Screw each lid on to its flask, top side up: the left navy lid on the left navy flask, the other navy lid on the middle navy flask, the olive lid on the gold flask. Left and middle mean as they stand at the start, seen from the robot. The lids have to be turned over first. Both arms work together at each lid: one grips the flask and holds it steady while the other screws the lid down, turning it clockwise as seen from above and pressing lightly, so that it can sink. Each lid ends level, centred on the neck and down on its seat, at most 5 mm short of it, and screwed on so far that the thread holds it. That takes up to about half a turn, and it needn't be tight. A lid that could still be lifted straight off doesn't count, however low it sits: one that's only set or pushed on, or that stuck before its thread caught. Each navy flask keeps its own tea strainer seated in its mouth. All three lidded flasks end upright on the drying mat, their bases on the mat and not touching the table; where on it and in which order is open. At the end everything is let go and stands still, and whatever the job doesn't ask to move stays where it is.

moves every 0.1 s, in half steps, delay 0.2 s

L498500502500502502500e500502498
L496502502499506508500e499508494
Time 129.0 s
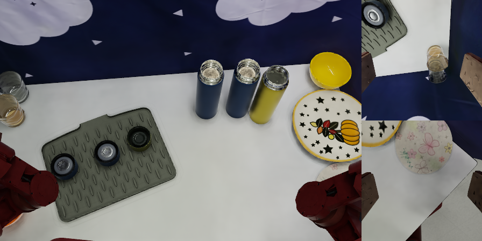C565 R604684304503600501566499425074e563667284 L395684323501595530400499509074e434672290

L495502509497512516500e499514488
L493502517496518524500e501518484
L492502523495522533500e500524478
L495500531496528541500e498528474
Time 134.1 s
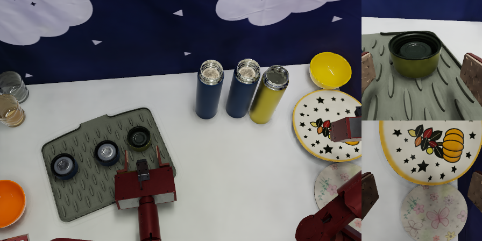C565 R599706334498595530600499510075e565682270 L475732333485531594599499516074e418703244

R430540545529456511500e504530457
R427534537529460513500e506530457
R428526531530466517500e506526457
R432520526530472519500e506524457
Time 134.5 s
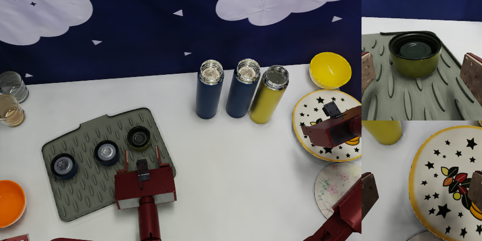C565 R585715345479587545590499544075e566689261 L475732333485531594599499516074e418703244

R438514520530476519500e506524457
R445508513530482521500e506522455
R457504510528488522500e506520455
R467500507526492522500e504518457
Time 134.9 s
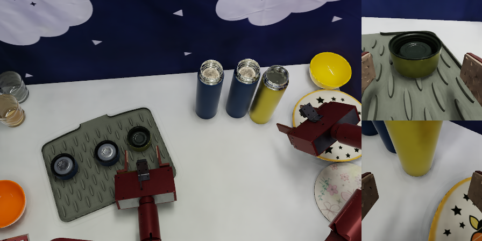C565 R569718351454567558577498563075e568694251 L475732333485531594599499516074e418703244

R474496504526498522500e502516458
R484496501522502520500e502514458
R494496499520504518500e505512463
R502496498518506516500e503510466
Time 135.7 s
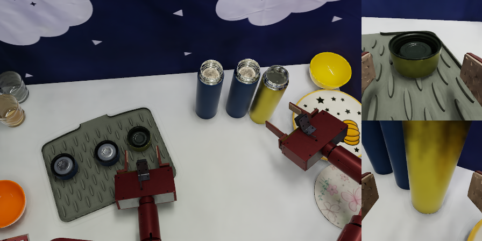C565 R564717352443533575579498561074e569699236 L475732333485531594599499516074e418703244

R508502497505506506500e501502488
R506500497e501502494
Re502500500
hold
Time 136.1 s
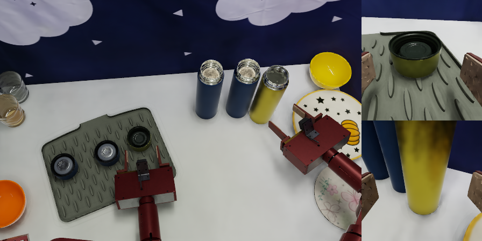C565 R566717352445526579582499558074e569700233 L475732333485531594599499516074e418703244

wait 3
R497502506 L496508502
R495500512 L492514503
R491498517 L493512509
R488500521 L493508515e506500475
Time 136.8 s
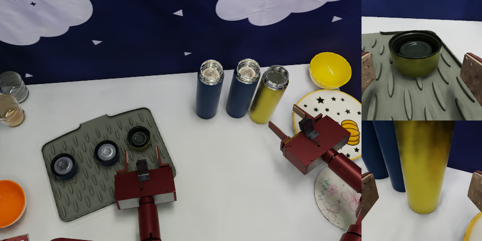C565 R566717352445526579582500557074e570700233 L475733333485531594599499516074e419703244

R486500521 L496506518e511498469
R486498519e511502507 L498508518
R486498519e513502507 L498504522
R486500521 L496502524
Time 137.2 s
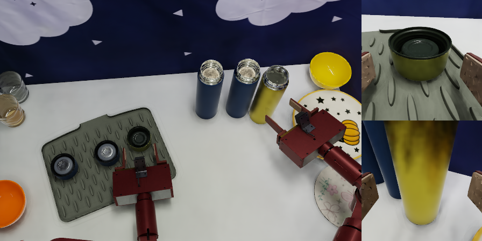C565 R564717356445526579582500557074e569700236 L473735336485531594599500516074e419703241

R486500521 L496502522e511496487
R486500519 L498504522e514496483
R486498519 L498504518
R486498521 L498502518
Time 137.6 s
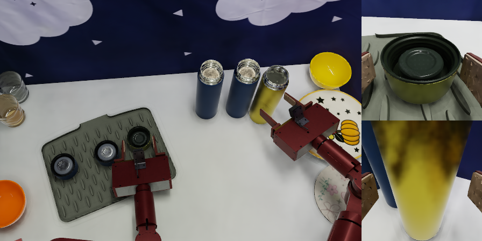C565 R561717361445526579582500557074e570699238 L472736341485531594599500516074e420702242

R488500519e509500509 L497502516
R489500515e513502507 L499500512
R491500513 L499500506
R493498513 Le505498489
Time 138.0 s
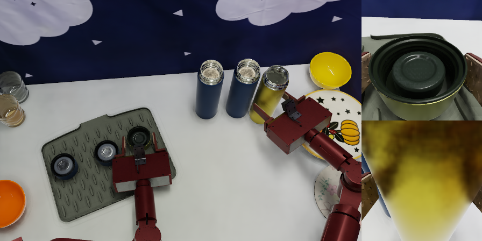C565 R557717365445526579582499558074e570699241 L472736344485531594599500515074e421702242

R497498506 Le505498488
hold
R500500500500500502460 L500500502500500500460
R500500500500500502460 L502500500500500500460
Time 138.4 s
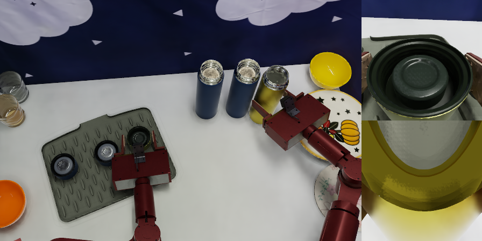C565 R557717367445526579582499557074e571698242 L472736345485531594599500516074e422702242

R500500500500500500460 L500500500500500500460
R500500500500500500460 L500500500500500500460
R500500500500500500460 L500500500500500500460
R500490500
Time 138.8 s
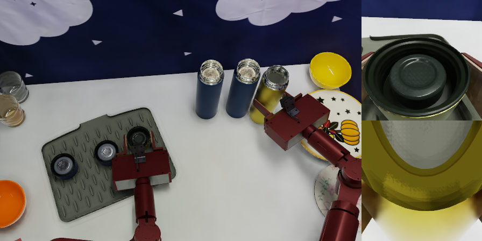C565 R557717367444526579582499558064e571698242 L472736345485531594599500516064e422702241

R500480500
R499480494
R497480488
R499480484e511508483 L500490500
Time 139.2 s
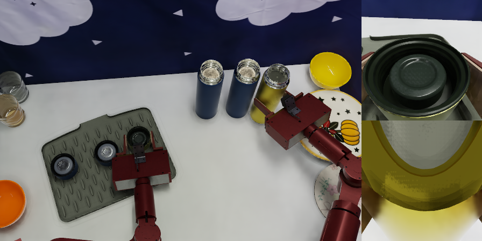C565 R557714366445526579582499557064e571699242 L472736345485531594599500516064e422702241

R498482482e512508481 L500478500
R498482482 L500474500
R498482482 L500474500
R498482482 L500474500
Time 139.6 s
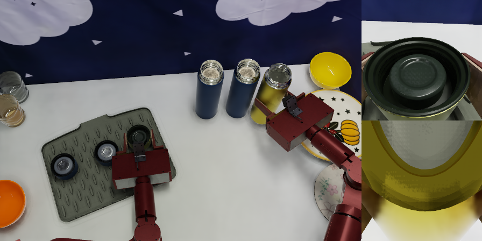C565 R556710363445526579582500557064e571700239 L473732345486531594599500515064e422702241

R498482482 L500474500
R498484482 L500474500
R498482482 L500474500
R498482480e511506483 L500474500
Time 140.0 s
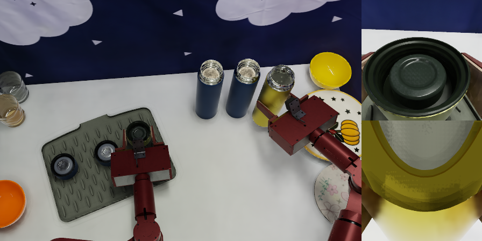C565 R556706359445526579582499557064e571700235 L473726345486531594599500515064e422702240

R498482482e512506483 L500474500
R498484482 L500474500
R498482482 L500474500e493502509
R498482482 L500476498e491502513
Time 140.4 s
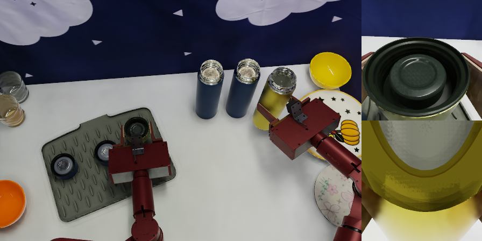C565 R556702355445526579582500557064e572701232 L472721346485531594599500515064e422702240

R499484484 L498474500
R499492492 L498486500
hold
hold
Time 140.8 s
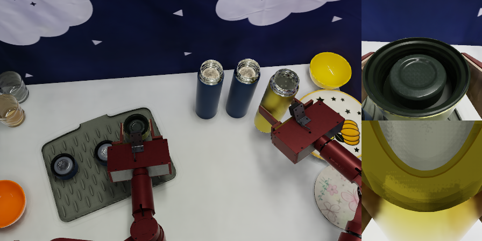C565 R556699352445526579582499557064e572701231 L473716345486531594599500515064e422702241

hold
L502500502e498500500
L506496503500504502490e498500500
L509492507500508504490e498500498
L513492513503510506490e500500498
L520488516503514510490e500500498
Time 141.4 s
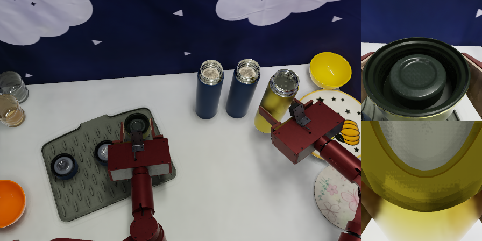C565 R555699352445526579582499557064e572701230 L473715346487531594599501513064e422702241

L524482518503518512490e500500498
L526478520503518514490e500500498
L528474522506520518490e502498500
L530470523508524517490e500500496
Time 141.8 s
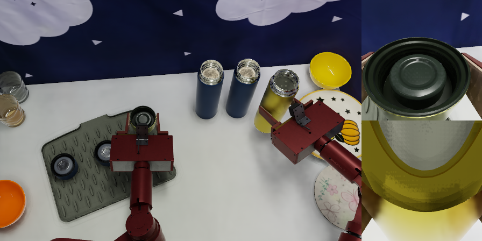C565 R555699352445526579582499557064e572701230 L478712350497528596599511500064e422702240

L532466523510526519490e500500496
L530462523514526523490e500500498
L530456521516526525490e502500498
L530452521518526526490e502498498
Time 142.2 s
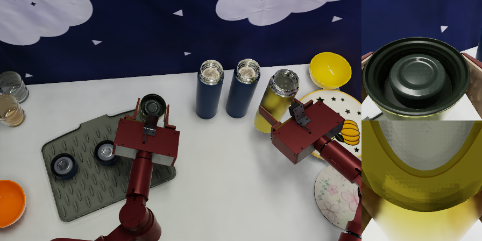C565 R555699352445526579582499557064e572701230 L484705354510522597596525485064e422702240

L530446519523526530490e502498498
L528444516525526532490e500498498
L525442512529526532490e500500498
L521440508533524533490e500500496
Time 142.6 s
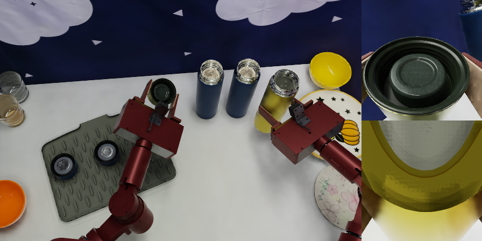C565 R555699352445526579582499557064e572701230 L491694359526510596583549472064e422701239

L518438502535522535490e500498498
L516438499537522537490e500500498
L512438495542520538490e500498498
L507440487543516536490e500500498
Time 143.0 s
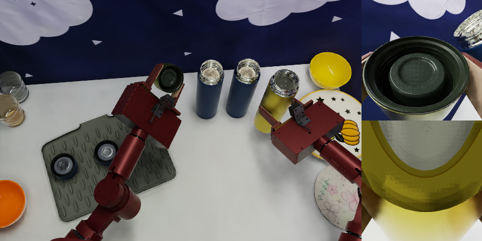C565 R555699352445526579582499557064e572701230 L495680360542495590560576476064e422701239

L505444484546514538490e500500498
L504446478548514538490e498500500
L499450472549512536490e492502503
L495456470552508537490e496500500
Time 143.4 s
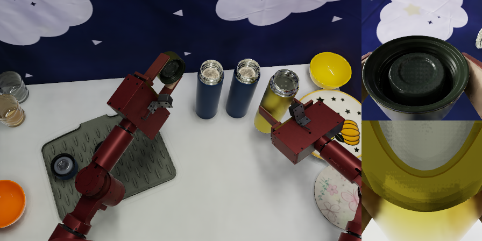C565 R555699352445526579582499557064e572701230 L496667357557480580532595501064e422701238

L495462466549508536490e500498498
L493468463549508534490e500498498
L490472461551506532490e498500500
L488478459551504532490e496500500
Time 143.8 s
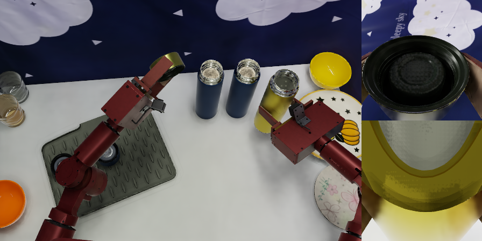C565 R555699352445526579582499557064e572701230 L495656348571468563503590542064e422701238

L488484457549504530490e498500498
L488490455549504528490e498500498
L488494455547504526490e498500498
L486498457544502524490e498500500
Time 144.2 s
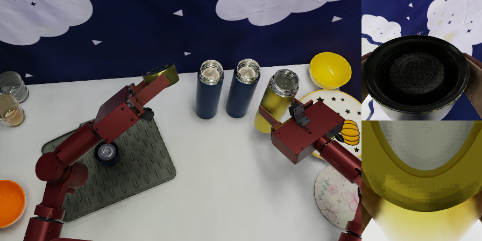C565 R555699352445526579582499557064e572701230 L493652339580463547486565574064e421701238

L486502459542502522490e498500500
L486504461538504519490e498500500
L487506463536504517490e498500500
L487508467533502515490e498500500
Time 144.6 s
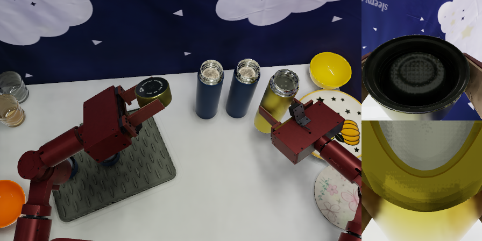C565 R555699352445526579582499557064e572701230 L489652330587464534479534591064e421701238

L487508469529502513490e498500498
L489508473525502512490e498500500
L492508479521502508490e498500500
L492506483515502507490e498500500
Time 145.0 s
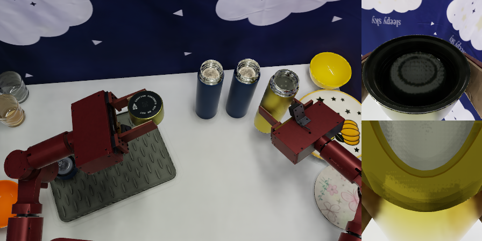C565 R555699352445526579582499557064e572701230 L487654323591467525477509597064e420701238

L495504486511502505490e500500500
L497502492506502501490e500500500
Le500500500
hold
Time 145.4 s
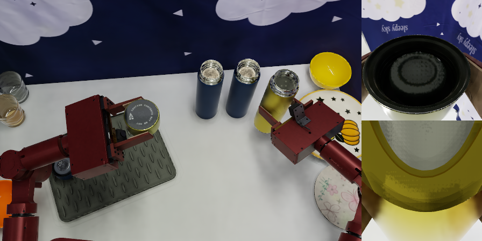C565 R555699352445526579582499557064e572701230 L485655320593469521478500598064e420701238

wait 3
R459490492500490502490e496500504
R365466468500464504490e491498515
R279444428502436504490e484494528
R257442388502426502490e481494532
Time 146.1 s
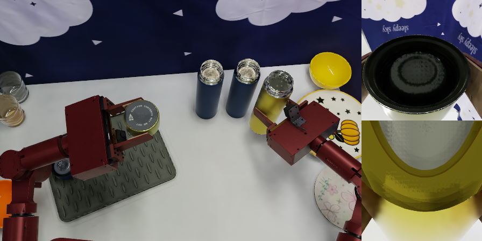C565 R542696349435526572574501567064e571701232 L485655320593469520478500598064e420701238

R296456374500432496490e485494530
R377476409500454496490e492496523
R457492466502482498490e497498508
R491498495
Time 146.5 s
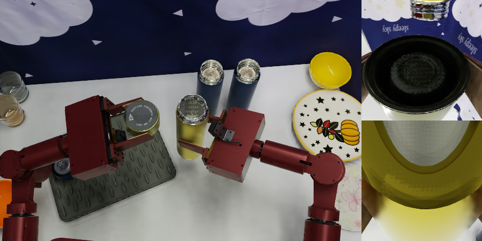C565 R500686325409526534535500594064e568700237 L485655320593469520478500598064e420701238

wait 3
L506494501
L512488503
L516486505
L519488506e487504509
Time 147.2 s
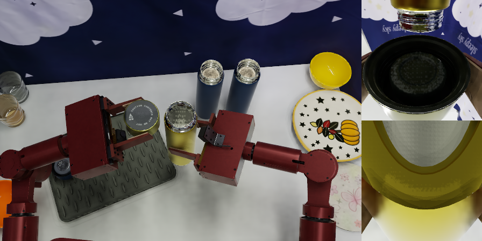C565 R499687325409527532533500594064e568700238 L486654320593469521478500598064e420701238

L523494506e483506510
L525498506
L523498506
L525498506
